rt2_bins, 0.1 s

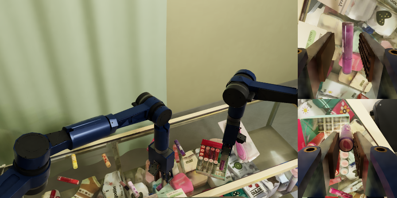R 490 -237 145, -2 1 -100, -94 34 2, 16. L 449 -7 54, 0 0 -100, 70 71 0, 27. Camera -120 30 936, 76 0 -65, -1 -100 -2

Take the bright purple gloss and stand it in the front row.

0 128 128 126 128 128 128 223 128 128 127 128 128 128 160
